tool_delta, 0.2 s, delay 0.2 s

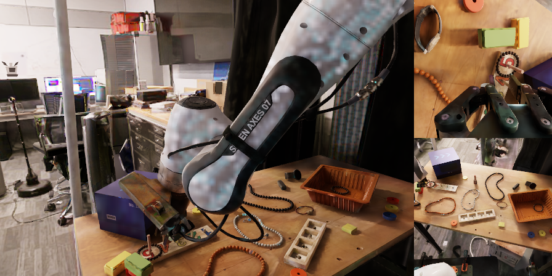R -111 375 560, -28 93 23, -69 -36 63, 24. Camera 466, -1 25 97, 100 3 0

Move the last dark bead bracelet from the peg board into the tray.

R503505518499497501499
